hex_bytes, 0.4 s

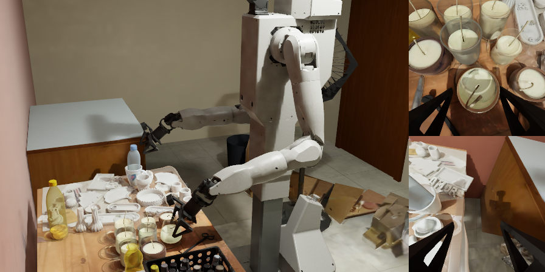R -321 827 2089, -74 65 -14, -31 -15 94, 89. L -117 907 1439, -64 76 -9, -13 1 99, 89. Base. Camera 958, 0 34 94, 100 0 0

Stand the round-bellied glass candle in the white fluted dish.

8008008008008008000297C38508B77EF7F781802C800800800
